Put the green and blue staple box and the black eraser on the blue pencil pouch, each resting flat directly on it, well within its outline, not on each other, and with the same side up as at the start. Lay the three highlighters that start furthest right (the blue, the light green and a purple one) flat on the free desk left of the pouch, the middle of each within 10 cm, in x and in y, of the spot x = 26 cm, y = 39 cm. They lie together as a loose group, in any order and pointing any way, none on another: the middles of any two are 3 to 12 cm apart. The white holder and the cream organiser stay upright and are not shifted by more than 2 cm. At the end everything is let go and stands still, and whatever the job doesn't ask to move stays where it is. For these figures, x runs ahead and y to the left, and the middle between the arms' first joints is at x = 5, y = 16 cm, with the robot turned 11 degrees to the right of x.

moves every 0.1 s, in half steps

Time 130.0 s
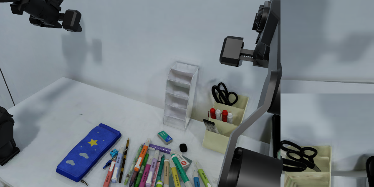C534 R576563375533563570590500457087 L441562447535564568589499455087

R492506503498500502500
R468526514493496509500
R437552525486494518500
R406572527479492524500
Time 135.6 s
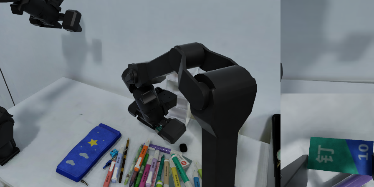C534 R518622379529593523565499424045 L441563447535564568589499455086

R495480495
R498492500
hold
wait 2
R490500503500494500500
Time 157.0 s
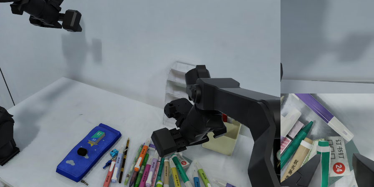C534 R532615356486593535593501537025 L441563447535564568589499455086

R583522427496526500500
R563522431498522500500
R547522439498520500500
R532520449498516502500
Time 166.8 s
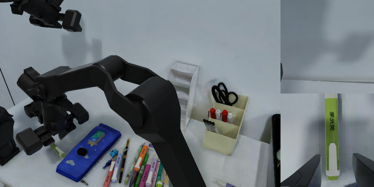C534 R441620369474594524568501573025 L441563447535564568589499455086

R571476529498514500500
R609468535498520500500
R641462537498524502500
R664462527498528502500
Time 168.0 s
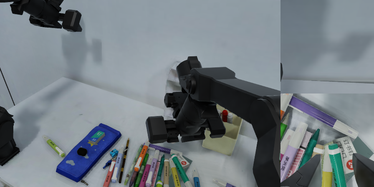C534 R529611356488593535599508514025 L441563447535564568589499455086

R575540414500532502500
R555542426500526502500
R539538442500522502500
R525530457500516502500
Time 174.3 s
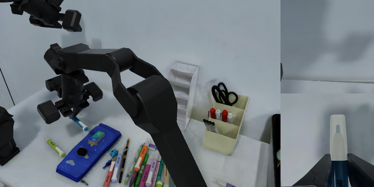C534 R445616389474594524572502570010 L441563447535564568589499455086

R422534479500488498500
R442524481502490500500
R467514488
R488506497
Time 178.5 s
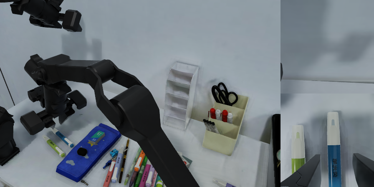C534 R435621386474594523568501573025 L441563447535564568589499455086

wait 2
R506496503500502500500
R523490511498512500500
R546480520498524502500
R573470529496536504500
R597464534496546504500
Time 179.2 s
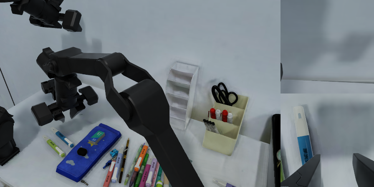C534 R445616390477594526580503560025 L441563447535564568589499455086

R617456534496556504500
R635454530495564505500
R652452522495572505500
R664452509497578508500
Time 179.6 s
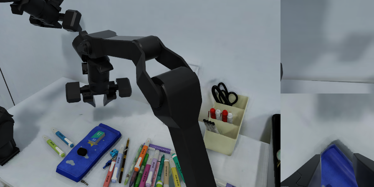C534 R473607396488594532598507517025 L441563447535564568589499455086

R672456494497582508500
R676460479499586508500
R673464464499588508500
R667472447501588510500
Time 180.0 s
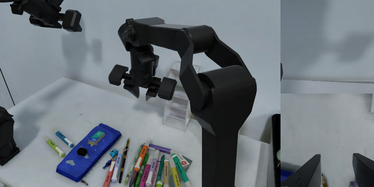C534 R508598391503594535590512459025 L441563447535564568589499455086

R659480434503588510500
R648486423505586509500
R633492413507584507500
R617498409507580507500
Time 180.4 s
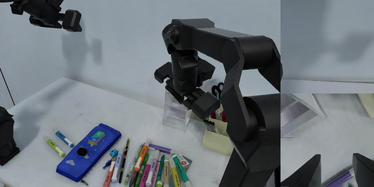C534 R536595376519593532551519416025 L441563447535564568589499455086

R601502411507574505500
R585506413507568505500
R568510419508560503500
R553512430508550503500
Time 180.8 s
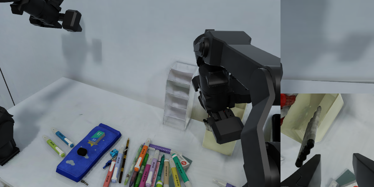C534 R553596359530592526508525403025 L441563447535564568589499455086

R539510442508540503500
R525510457504530502500
R515506476502518500500
R505502491502508500500
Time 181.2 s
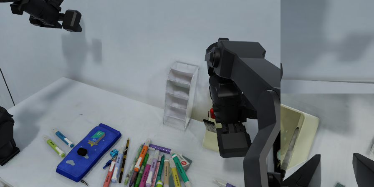C534 R557597352534591523490527404025 L441563447535564568589499455086

hold
hold
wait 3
R512532485490512503500
R528598449468538512500
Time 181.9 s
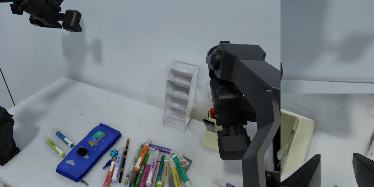C534 R559602350534593516484522404025 L441563447535564568589499455086

R535644405451558518500
R521620406458552517500
R506554452481524508500
R501510492498506502500
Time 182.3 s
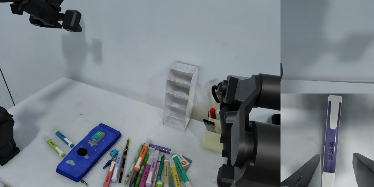C534 R563620336526596487457499410025 L441563447535564568589499455086

hold
hold
hold
R500510502
R500524502500498500500
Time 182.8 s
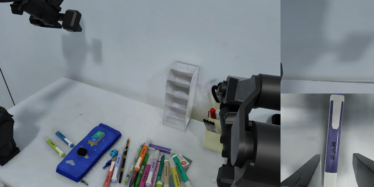C534 R563621337526596488457500410025 L441563447535564568589499455086

R502530502
R500526500
R500526498
R500528498
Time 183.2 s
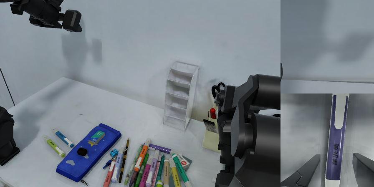C534 R563627337526596488457500410025 L441563447535564568589499455086

R500530498
R500524500
R498516500
R500512500
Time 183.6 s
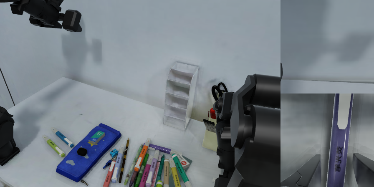C534 R563631337526596488457500410025 L441563447535564568589499455086

R500506500500500500482
R500502498498498500482
R498500498498500500494
hold
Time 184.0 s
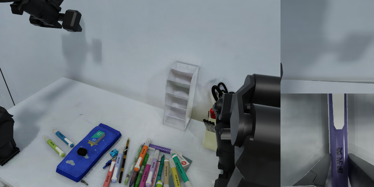C534 R563631337526596488458500409010 L441563447535564568589499455086

hold
hold
R500488498
R500476500
R500470502
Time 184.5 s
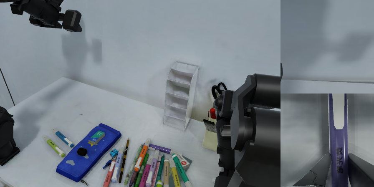C534 R563628337526596487458499409010 L441563447535564568589499455086

R500470500
R502470500
R500470500
R500470500
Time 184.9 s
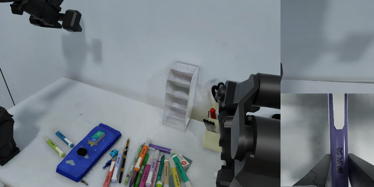C534 R563623337526596487457499410010 L441563447535564568589499455086

R498476500
R498488500
hold
hold
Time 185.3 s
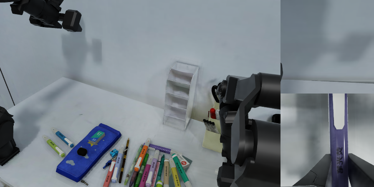C534 R563620337526596487457499409010 L441563447535564568589499455086

hold
R498488504504496498500
R485460510511484495500
R470428513519470490500
R459406507528462487500
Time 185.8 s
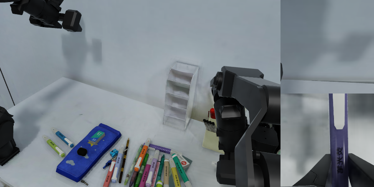C534 R559610339531595501470511405010 L441563447535564568589499455086

R456404495530460487500
R461420485527466491500
R477448487517478496500
R491480493506492499500
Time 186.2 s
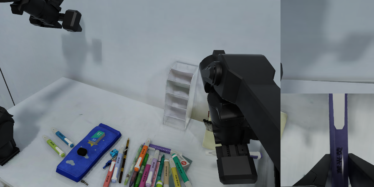C534 R553597337534592521490526404010 L441563447535564568589499455086

R498496498
hold
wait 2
R498500504500496500500
R493496511498490500500
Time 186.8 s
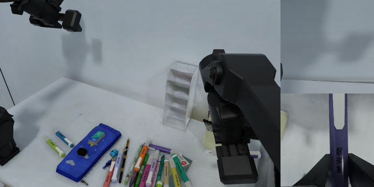C534 R552596337534592522492526404010 L441563447535564568589499455086

R485488524496482500500
R479484538494472499500
R472480551494464499500
R462478562492456499500
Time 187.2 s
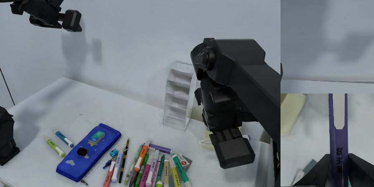C534 R548593345529592525512522403010 L441563447535564568589499455086

R451480573490448499500
R442480582490442497500
R431484587490436497500
R419486589490432497500
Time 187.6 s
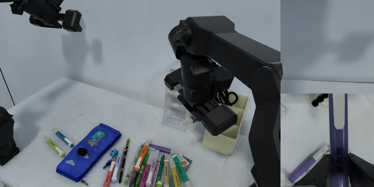C534 R535590362520594528551515415010 L441563447535564568589499455086

R407494592491428495500
R394502592491426495500
R385510587493424495500
R374518582493420495500
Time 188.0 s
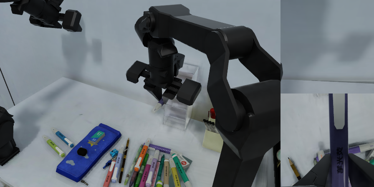C534 R514591379507595529587508452010 L441563447535564568589499455086

R367526573495420493500
R364534562497422494500
R361544550496424496500
R361550538496424496500
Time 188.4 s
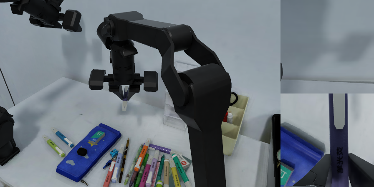C534 R487599391496596526600504504010 L441563447535564568589499455086

R362554526498428496500
R369556515500432496500
R380558506500438498500
R392554497500444498500
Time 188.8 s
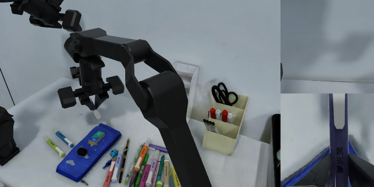C534 R461611393486597521588502548010 L441563447535564568589499455086

R406550493502450498500
R419546490502458498500
R435536488502466500500
R455526491500474500500
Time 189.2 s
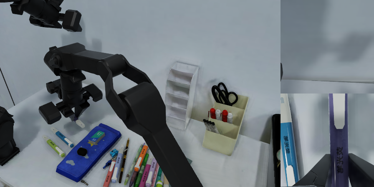C534 R447619391482597517571501570010 L441563447535564568589499455086

R476516495500486500500
R488506499500494500500
hold
hold
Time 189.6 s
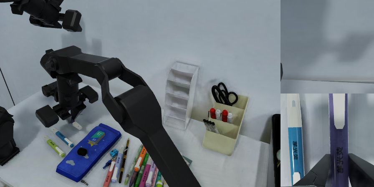C534 R445621391481597516568501573010 L441563447535564568589499455086

hold
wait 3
R498512502
R496524504
R494530503
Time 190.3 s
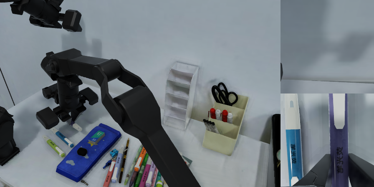C534 R444624391481597516568501573010 L441563447535564568589499455086

R496532504
R496528504
R493526505
R493526505
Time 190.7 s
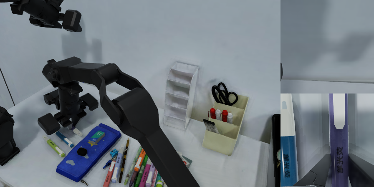C534 R443630392481597516568501573010 L441563447535564568589499455086

R496518504
R498506502502500500518
R500502500502500500518
R500502498500500500512
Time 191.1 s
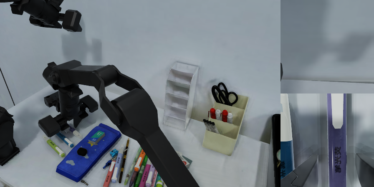C534 R443632392481597517568501573029 L441563447535564568589499455086

hold
hold
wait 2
R502486498
R506476497
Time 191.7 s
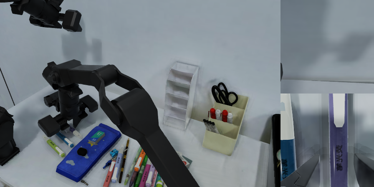C534 R443630392481597516568501573027 L441563447535564568589499455086

R504468496
R504468496
R505472495
R506470497
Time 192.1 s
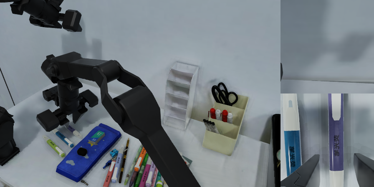C534 R444624391481597516568501573027 L441563447535564568589499455086

R504470496
R502478498
R502480496500500500513
R504476496500500500513
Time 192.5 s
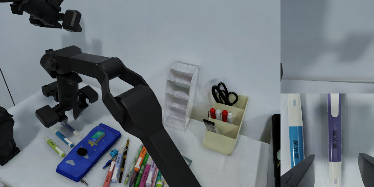C534 R445620390481597516568501573038 L441563447535564568589499455086

R506470497500500500505
R504468496
R504468496
R503470494
